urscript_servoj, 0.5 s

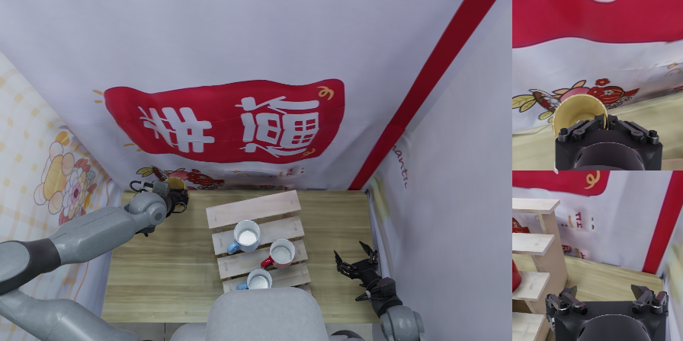R joints 45 -62 -107 138 40 -20 -17, 302 -329 215, 79 22 -57, 27 -96 1, 89. L joints -56 -38 111 -111 -120 19 -29, 528 199 219, 54 -19 -82, -32 -95 0, 8. Camera 62 -28 1397, 41 -2 -91, -5 -100 -1
servoj([0.7769, -1.0752, -1.8647, 2.4113, 0.6939, -0.3468, -0.3017]) # right
rq_move(0) # right
servoj([-0.9750, -0.6559, 1.9339, -1.9449, -2.1006, 0.3258, -0.5041]) # left
rq_move(233) # left

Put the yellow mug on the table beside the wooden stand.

servoj([-0.8655, -0.6033, 1.9688, -1.8778, -2.0317, 0.2500, -0.4792]) # left
rq_move(255) # left
